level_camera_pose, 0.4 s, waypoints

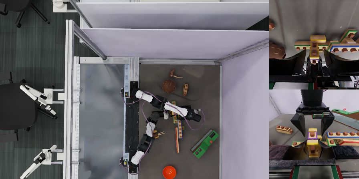R 291 1934 -159, 100 0 7, 7 -1 -100, 31. L 334 1933 -156, 1 100 -1, 9 -1 -100, 67. Camera 2009, -3 100 2, 100 3 0
R573983210600500507507499400031 L583983211501600499509499400067

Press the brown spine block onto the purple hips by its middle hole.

R573983210600500507507500400000 L583983211502600500509500400067
